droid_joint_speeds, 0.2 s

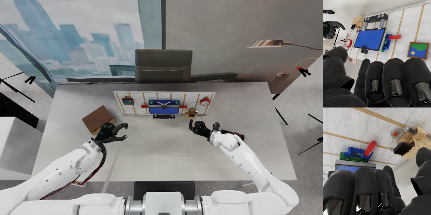R joints -82 -30 51 -97 -143 6 -30, 473 -211 148, 84 -6 -54, -16 -98 -14, 46, tips -29 -119 197, -17 -175 198, -19 -118 105, -9 -115 98, 5 -116 88. L joints -93 -9 136 -123 7 -10 38, 368 192 279, 4 -85 -52, 99 -5 15, 32, tips -23 135 201, -15 170 194, -13 122 113, 1 121 103, 13 122 91. Camera 22 -5 1233, 45 1 -89, -2 -100 -2

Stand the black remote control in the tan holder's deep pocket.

[-0.39, 0.33, 0.17, -0.29, 0.45, 0.08, 0.26, 0.51, 0.000, 0.000, 0.000, 0.000, 0.000, 0.000, 0.000, 0.000, 0.000, 0.000, 0.000, 0.000, 0.000, 0.000, 0.000, 0.00, 0.00, 0.00, 0.00, 0.00, 0.00, 0.00, 0.64, 0.000, 0.000, 0.000, 0.000, 0.000, 0.000, 0.000, 0.000, 0.000, 0.000, 0.000, 0.000, 0.000, 0.000, 0.000]
